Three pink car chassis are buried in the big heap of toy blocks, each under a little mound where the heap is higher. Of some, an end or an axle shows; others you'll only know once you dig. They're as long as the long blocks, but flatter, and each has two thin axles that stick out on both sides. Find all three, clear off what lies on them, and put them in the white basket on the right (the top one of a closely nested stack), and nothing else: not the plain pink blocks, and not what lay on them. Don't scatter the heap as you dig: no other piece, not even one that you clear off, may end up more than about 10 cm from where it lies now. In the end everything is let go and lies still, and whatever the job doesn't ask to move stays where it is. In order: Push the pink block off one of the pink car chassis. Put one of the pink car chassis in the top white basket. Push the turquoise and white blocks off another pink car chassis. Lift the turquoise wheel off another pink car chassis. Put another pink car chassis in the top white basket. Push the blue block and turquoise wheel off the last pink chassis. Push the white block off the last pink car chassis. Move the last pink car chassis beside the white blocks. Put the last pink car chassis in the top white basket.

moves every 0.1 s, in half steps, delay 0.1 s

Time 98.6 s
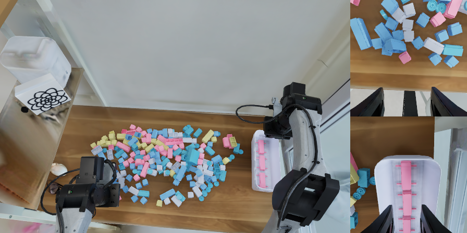C562 R585696336501600507599500488029 L442697284500598518600500500049

hold
hold
hold
hold
hold
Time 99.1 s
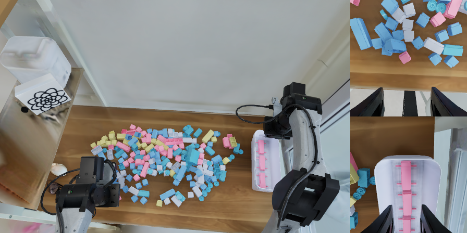C562 R585696336501600507599500488029 L442697284500598518600500500049

done
